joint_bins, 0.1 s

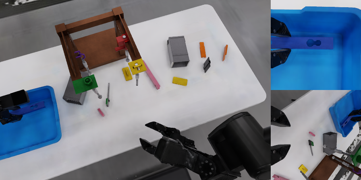R joints -44 -61 83 -148 -70 42 -51, 295 -46 189, 59 42 -69, 72 -66 22, 41. L joints -79 43 -117 -53 21 7 -42, 560 412 50, 19 1 -98, -98 -3 -19, 27. Camera 227 17 817, 33 -11 -94, -32 -95 0

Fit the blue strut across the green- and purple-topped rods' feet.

128 128 128 128 128 128 128 101 121 134 127 116 127 134 125 0
